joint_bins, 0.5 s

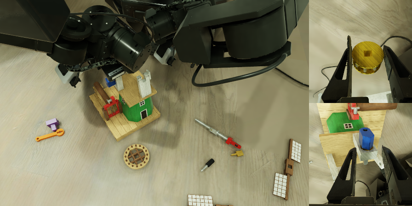R joints 70 114 -87 48 -60 108, 170 -47 226, -22 -17 -96, -61 -75 27, 34. L joints -63 114 -23 -28 58 -13, 27 154 193, -19 18 -97, -66 -75 -1, 39. Camera 516 163 642, -56 -14 -82, -25 97 0

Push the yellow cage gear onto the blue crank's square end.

104 96 145 97 188 72 85 128 128 128 128 128 128 0
